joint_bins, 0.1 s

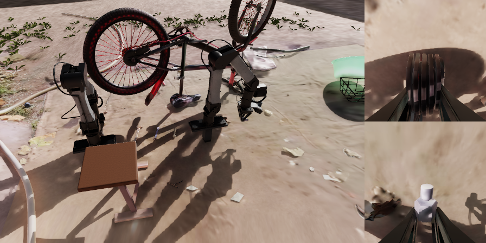R joints -89 90 42 -45 0 13, 2 -526 120, 0 6 -100, -98 21 2, 26. L joints -3 79 23 -33 -2 -14, 157 306 87, 1 3 -100, 19 -98 -3, 36. Camera -1000 119 951, 77 -21 -60, -27 -96 0

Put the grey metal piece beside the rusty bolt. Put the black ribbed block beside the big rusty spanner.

141 121 121 127 128 131 0 114 129 129 128 128 123 0
